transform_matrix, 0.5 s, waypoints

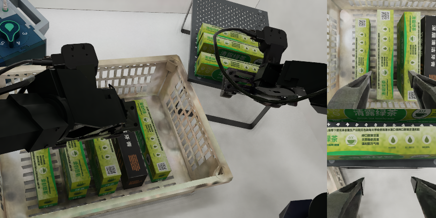R 300 -206 153, 48 -15 -86, -26 -97 2, 69. L 208 140 161, 40 4 -92, 16 -99 3, 52. Camera -118 201 713, 54 -31 -78, -18 -95 26
right matrix: 0.839 -0.255 0.481 0.300 -0.209 -0.967 -0.148 -0.206 0.502 0.023 -0.864 0.153; gripper: 0.069
left matrix: 0.904 0.159 0.398 0.208 0.157 -0.987 0.037 0.140 0.399 0.029 -0.917 0.161; gripper: 0.052

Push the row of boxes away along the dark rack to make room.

right matrix: 0.829 -0.262 0.494 0.303 -0.222 -0.965 -0.140 -0.205 0.513 0.007 -0.858 0.158
left matrix: 0.906 0.164 0.390 0.206 0.151 -0.987 0.064 0.145 0.395 0.001 -0.919 0.155; gripper: 0.051
